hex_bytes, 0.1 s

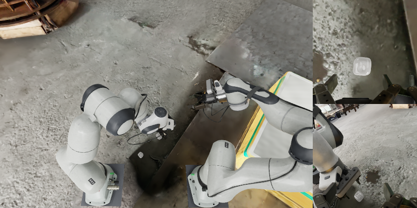R 201 964 537, -88 47 2, 20 35 92, 88. L 22 1215 424, 0 100 0, 63 0 -78, 87. Camera 1302, 0 88 48, 100 0 0

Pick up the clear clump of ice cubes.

80080080080080080000080080080080080080001C
